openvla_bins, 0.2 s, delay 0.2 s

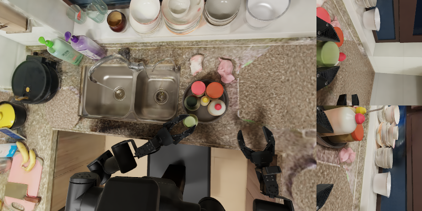R 423 96 765, -11 -93 35, 96 -19 -22, 93. L 143 68 750, 85 -52 3, 52 84 -17, 48. Camera 1019, -23 -6 -97

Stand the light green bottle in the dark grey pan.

128 128 128 128 128 128 219 137 121 132 126 128 124 7
